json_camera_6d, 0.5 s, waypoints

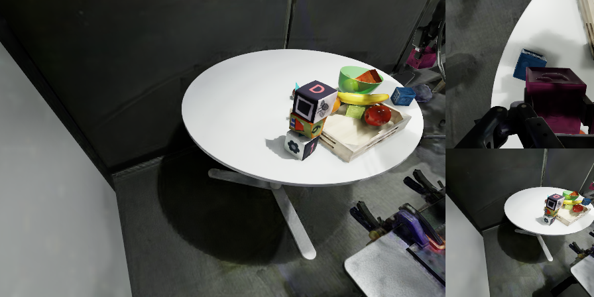R 693 -322 753, 10 69 71, -99 16 -2, 48. Camera 571, -8 -70 -71
{"arm": {"position": [0.693, -0.322, 0.753], "rotation": [0.131, 0.700, -0.702, -0.986, 0.162, -0.022], "gripper": 0.048}}

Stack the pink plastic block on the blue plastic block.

{"arm": {"position": [0.722, -0.269, 0.835], "rotation": [-0.202, 0.704, -0.681, -0.977, -0.098, 0.188], "gripper": 0.008}}
